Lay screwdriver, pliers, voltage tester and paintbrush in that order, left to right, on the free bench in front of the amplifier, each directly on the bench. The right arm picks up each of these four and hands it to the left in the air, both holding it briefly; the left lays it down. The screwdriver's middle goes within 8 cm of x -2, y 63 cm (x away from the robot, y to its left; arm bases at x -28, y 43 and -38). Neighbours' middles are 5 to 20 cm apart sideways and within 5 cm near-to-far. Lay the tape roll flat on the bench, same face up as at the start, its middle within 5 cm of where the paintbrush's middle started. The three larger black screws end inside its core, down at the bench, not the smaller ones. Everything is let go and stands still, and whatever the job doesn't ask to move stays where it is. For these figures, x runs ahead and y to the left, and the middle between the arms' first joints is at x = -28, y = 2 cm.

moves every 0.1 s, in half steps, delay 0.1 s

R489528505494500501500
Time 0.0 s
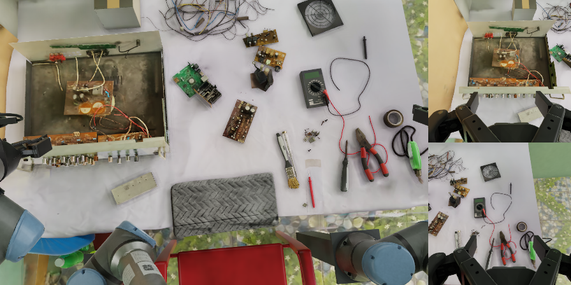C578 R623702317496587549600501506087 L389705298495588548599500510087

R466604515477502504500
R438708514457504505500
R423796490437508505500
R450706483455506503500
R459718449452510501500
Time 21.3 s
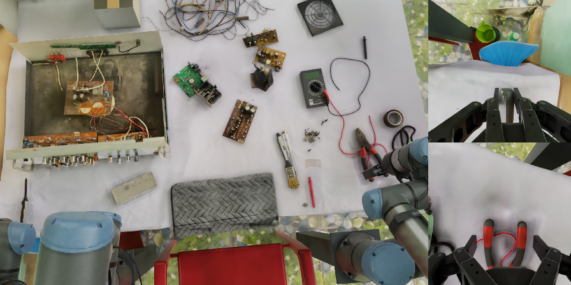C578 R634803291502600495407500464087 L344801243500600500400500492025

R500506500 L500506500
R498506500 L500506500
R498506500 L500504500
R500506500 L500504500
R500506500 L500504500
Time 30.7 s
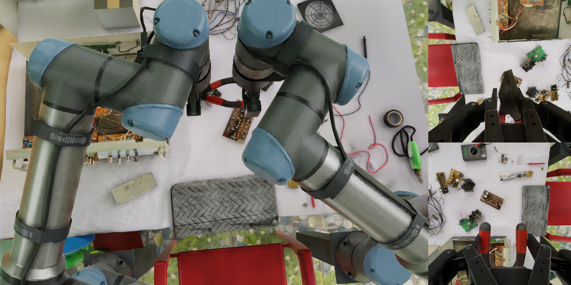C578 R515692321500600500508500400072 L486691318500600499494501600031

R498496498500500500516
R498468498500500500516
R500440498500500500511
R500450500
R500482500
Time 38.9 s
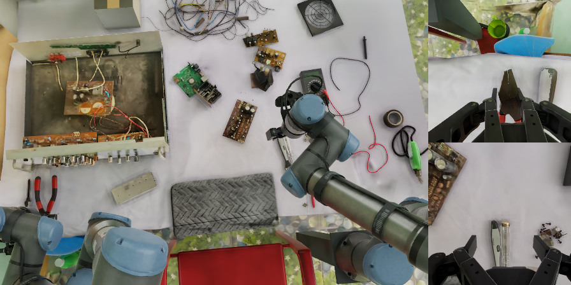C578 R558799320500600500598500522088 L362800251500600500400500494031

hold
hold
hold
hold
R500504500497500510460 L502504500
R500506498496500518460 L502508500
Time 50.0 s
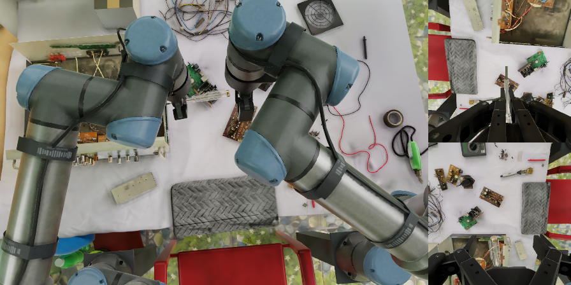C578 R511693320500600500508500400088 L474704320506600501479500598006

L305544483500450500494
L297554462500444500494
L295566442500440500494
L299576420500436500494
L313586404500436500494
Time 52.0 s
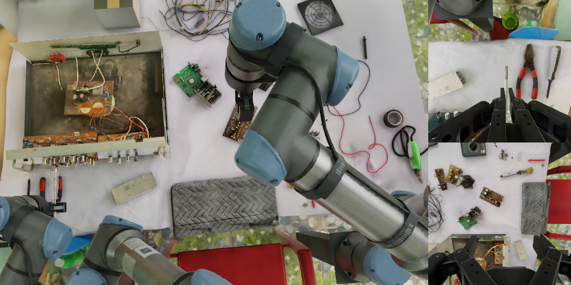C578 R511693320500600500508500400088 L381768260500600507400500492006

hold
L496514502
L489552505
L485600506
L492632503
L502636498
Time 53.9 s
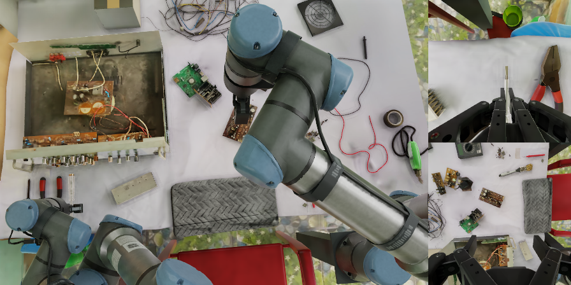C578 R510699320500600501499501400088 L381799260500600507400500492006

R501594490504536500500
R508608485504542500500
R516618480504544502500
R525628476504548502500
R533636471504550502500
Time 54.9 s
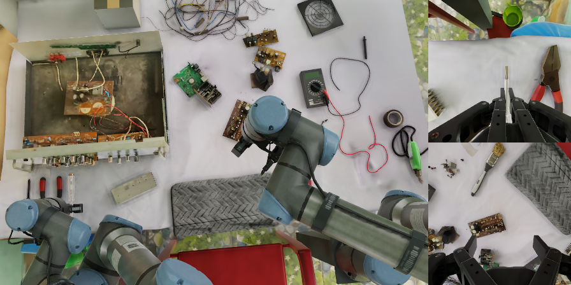C578 R524756309499600506431504427087 L381799260500600507400500492006

R588628449504548504500
R592620449504548504500
R592610451502546504500
R587598453501540506500
R581584456501534506500
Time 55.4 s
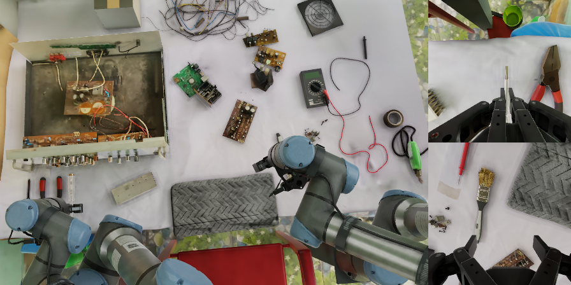C578 R545785297499600509409503459087 L381799260500600507400500492006

R572568461502530504500
R561554470502526502500
R547540479502518502500
R528524487502510502500
R511510495
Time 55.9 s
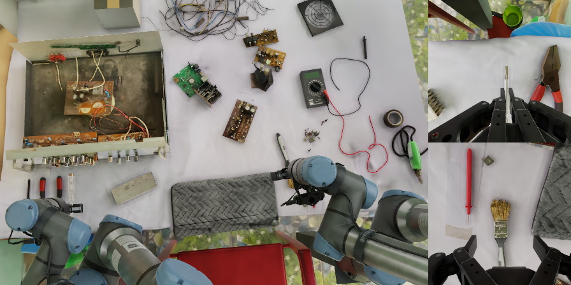C578 R560799290498599511402500478087 L381799260500600507400500492006

hold
hold
hold
hold
R498504500500500500460 L500504500
R500508500500500500460 L500508500
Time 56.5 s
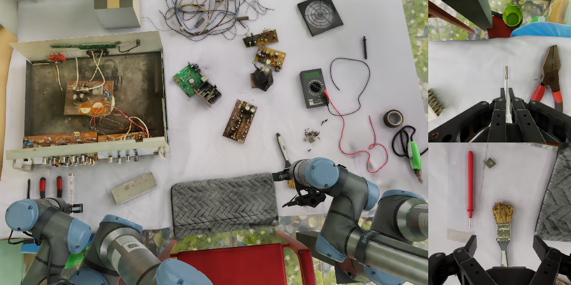C578 R561799290497599511402500479087 L381799260500600507400500492006

R500512500500500500460 L502510498
R502512500500498500468 L502510498
R500510500500498500483 L502510498
R502510500500500500491 L502508500
R500508500 L502508500
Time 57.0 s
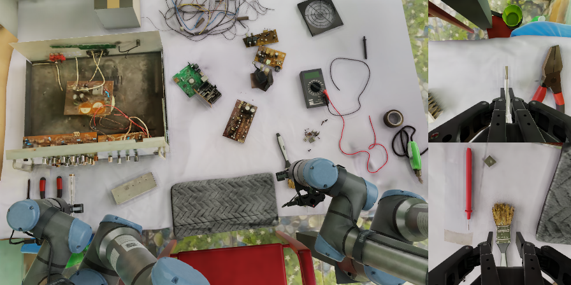C578 R561801290497599511402500479038 L381801260500600507400500492006

R502508500 L502506500
R500506500 L502508500
R502506500500498498500 L502506498
R502506500 L502508498
R502506500 L502506498
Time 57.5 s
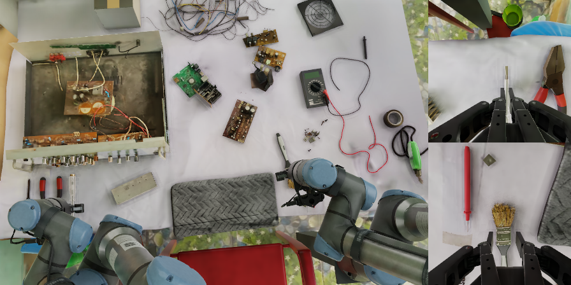C578 R561803290498599511402500479038 L381802260500600507400500492006

R500506500 L502506500
R500506500 L502506500
R500508500 L502506500
R500508500 L502506500
R502506500 L502506500
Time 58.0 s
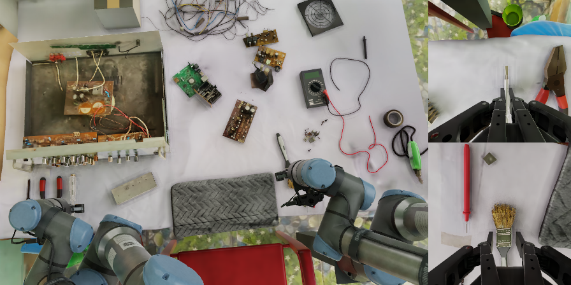C578 R561804290498599511402500478038 L381803260500600507400500492006

R502506500 L504506498
R502504500 L504506498
L502504498
L500502500
hold
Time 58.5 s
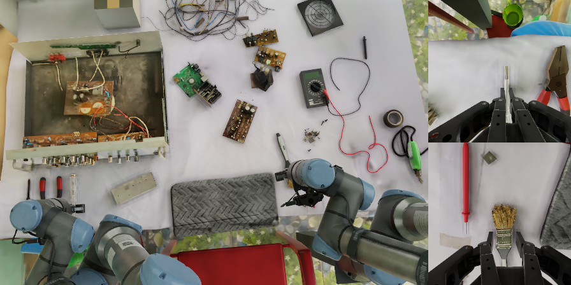C578 R561805290498599511402500478038 L381804260500600507400500492006

hold
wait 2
R500500500500500500462 L502500500500500500540
R500500500500500500462 L502500500500500500540
R500500500500500500464 L502500500500500500540
R500498500500500500475 L500502500500500500529
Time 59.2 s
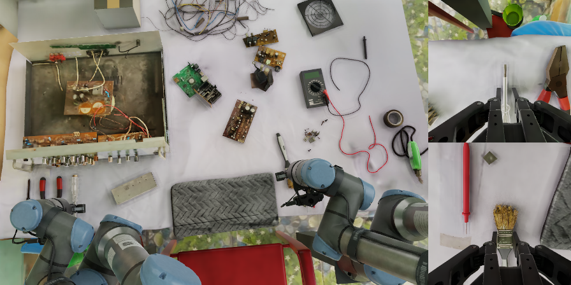C578 R561805290498599511402500478025 L381804260500600507400500492025

R500498500500500500475 L500502500500500500516
R500498500500500500475
hold
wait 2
R498484500 L500482500
R500468500 L500464500
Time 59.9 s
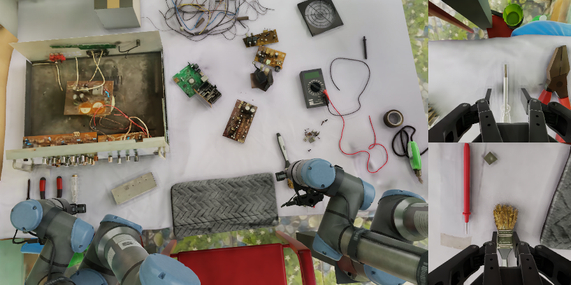C578 R561805290498599511402501478025 L381804260500600507400500492048

R489448507500492502490 L517442512500506502500
R480440514500484502490 L538436524500514502500
R469434523500474500490 L566430541498526502500
R463436528500470500490 L579430549498532502500
R459436530500466500490 L589432556498536504500
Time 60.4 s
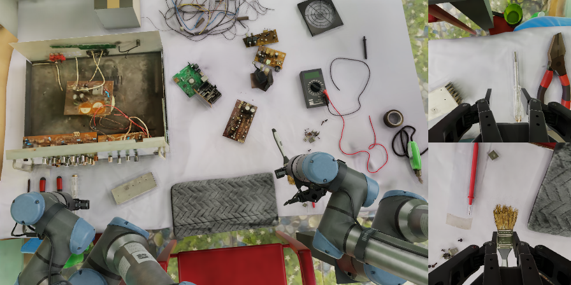C578 R557793293496599511405500467025 L390791265500600506400500503048

R459438530500466500490 L589432554498536504500
R461436530500466500490 L589432554498536504500
R460438532500466500490 L589432554496536502500
R460436532498466500490 L589432556498536502500
R459438530500466500490 L587432555496536502500
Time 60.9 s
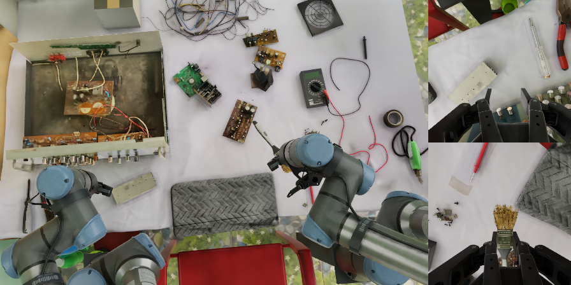C578 R548778300493599510418500443025 L410776278499600504405498532048

R459436530500466500490 L587432553498536504500
R459438530500466500490 L589432554496536504500
R460438532500468500490 L591432554498536502500
R461438530500468500490 L589432556498534502500
R461438530500466500490 L589432556498534502500
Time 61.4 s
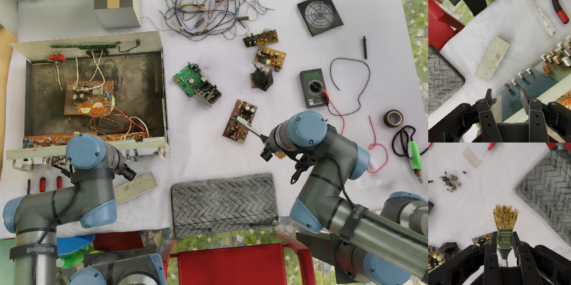C578 R538763307491599507436500423025 L431760290498600502418498558048

R459438530500466498490 L589432554498536504500
R458438532500466500490 L589432554498536504500
R458436532500466500490 L589434554498536504500
R460438532498466500490 L589434556496536502500
R461438530500466498490 L589434556496536502500
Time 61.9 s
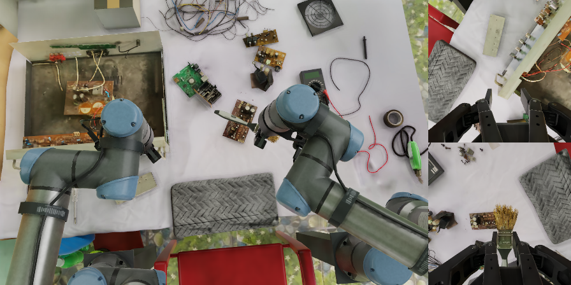C578 R529748314489599505459500409025 L451745303496600500438497578048

R459438530500466500490 L589432556498536502500
R459438530500466500490 L591432554498536502500
R459438530498466500490 L591432554498536504500
R461438530500466500490 L591434554496536504500
R461438530500466500490 L589434556498536504500
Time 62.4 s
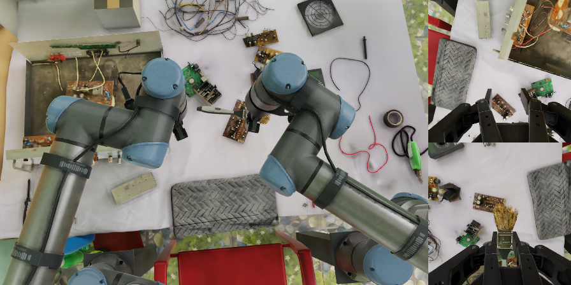C578 R519733321489599502486500401025 L472729315495600499463499593048

R460438532500468500490 L589434556498536502500
R465450526500474500490 L564446541498526502500
R474462519500480500490 L540460524498516502500
R487484509500488500490 L513480507
R496494504 L506490505
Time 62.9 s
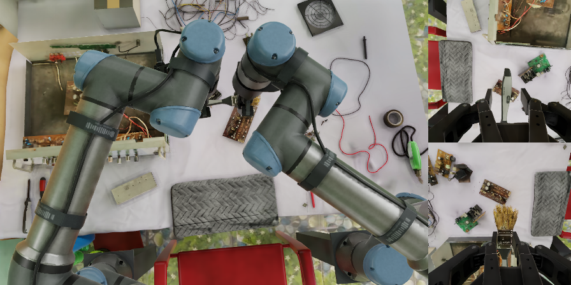C578 R512722327488599499507500400025 L487716324493600499483500598048

L500500500
hold
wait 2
R500484500
R500468500
R498462500
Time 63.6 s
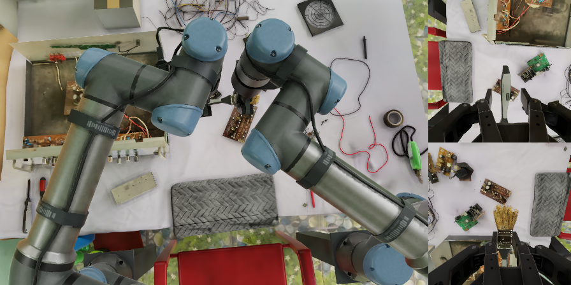C578 R512720327488599499508500400025 L487716325493600499483500599048

R498472500
R498486500
R500494498
hold
hold
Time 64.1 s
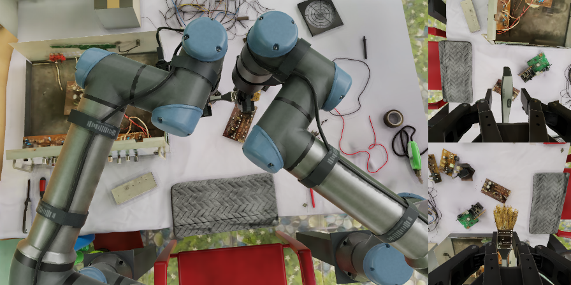C578 R512715327488599499508500400025 L487716325493600499483500599048

hold
L500500500500500500460
L500500500500500500460
L500500500500500500460
L500502500500500500469
L500502500500500500481
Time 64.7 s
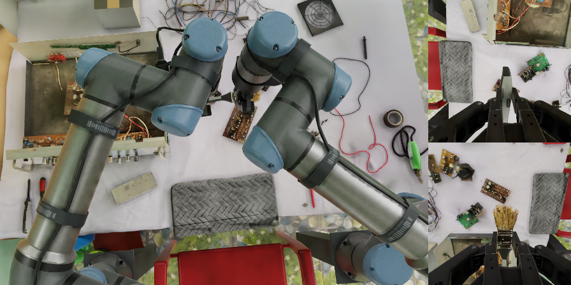C578 R512715327488599499508500400025 L487716325493600499483500599019

L500502500500500500482
L500500500500500500482
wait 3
R500498500500500500540
R500496500500500500540
R498472500500500500540
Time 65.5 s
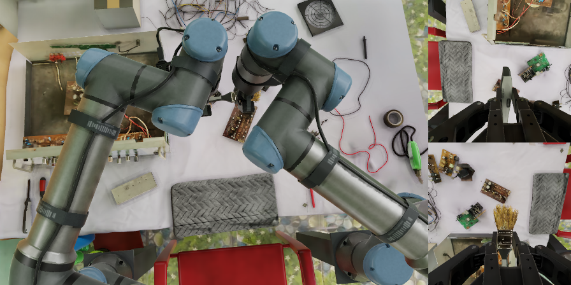C578 R512715327489599499508500400030 L487716325493600499483500599018

R500452502500500500540
R500460502500500500540
R500488502500500498528
R500504502500500498515
R500504502
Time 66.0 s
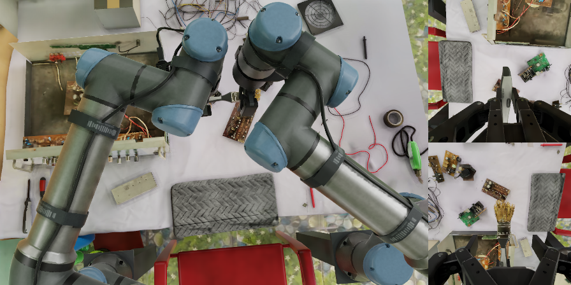C578 R512708327488599499509500400086 L487716325493600499483500599018

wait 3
L488500501500498500490
L454500497500488500490
L404500492500476500490
L357500481500464498490
L323506465502454498490
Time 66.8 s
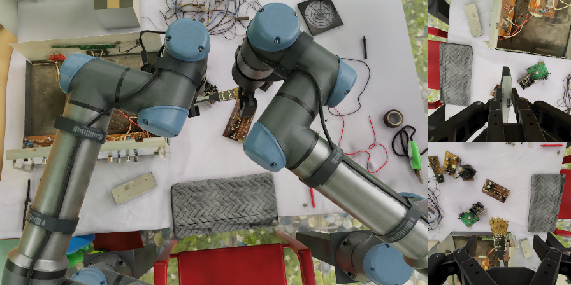C578 R511709327489599499509500400088 L476717324493600498474500597018

L301516441502444500490
L290528415502436500490
L295542390500430500490
L311558369500426500490
L337576352500424500490
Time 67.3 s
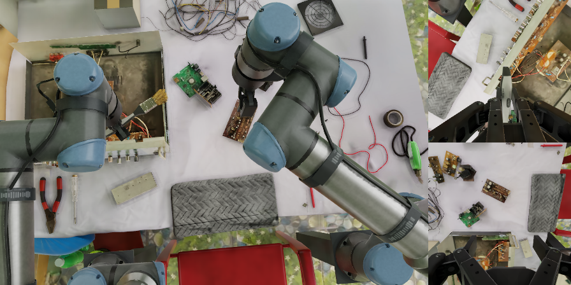C578 R511709327489599499509500400088 L431723306495600495432500574018

L364592345502424500490
L394604346502424500490
L421610357502428500490
L447614372500432500490
L465612390500438500490
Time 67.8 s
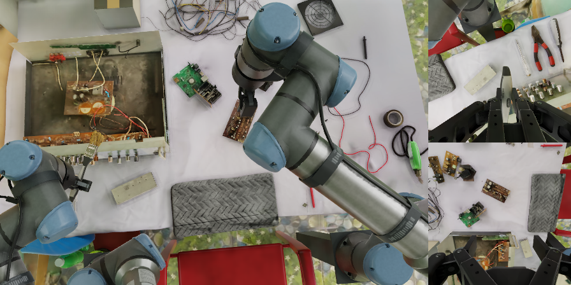C578 R511709327489599499509500400088 L404746271499600493403500523018

L481604410500446500490
L489590430502456500490
L495570451502466500490
L497544474500478500490
L499518490500492500490
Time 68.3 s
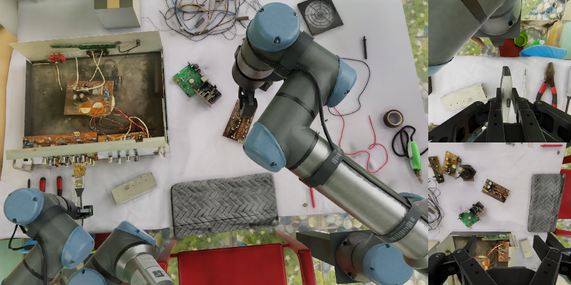C578 R511709327489599499509500400088 L400767254501600493401500485018

hold
hold
hold
hold
L498514502
L491550507
